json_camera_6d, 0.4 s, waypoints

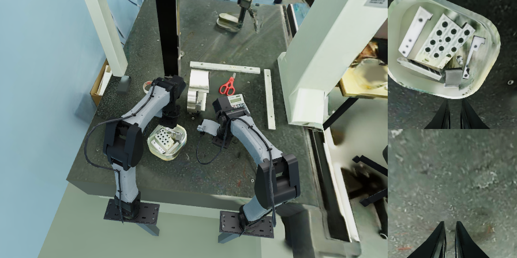R 109 49 915, -9 35 93, 36 -86 36, 13. L -96 -16 936, -1 50 87, 19 -85 49, 14. Camera 932, 2 -52 -85
{"right": {"position": [0.109, 0.049, 0.915], "rotation": [-0.930, -0.365, 0.051, 0.358, -0.862, 0.359], "gripper": 0.013}, "left": {"position": [-0.096, -0.016, 0.936], "rotation": [-0.982, -0.169, 0.089, 0.191, -0.848, 0.494], "gripper": 0.014}}

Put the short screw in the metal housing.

{"right": {"position": [0.109, 0.049, 0.915], "rotation": [-0.929, -0.366, 0.052, 0.360, -0.861, 0.360], "gripper": 0.012}, "left": {"position": [-0.097, -0.015, 0.939], "rotation": [-0.981, -0.174, 0.085, 0.194, -0.846, 0.496], "gripper": 0.014}}
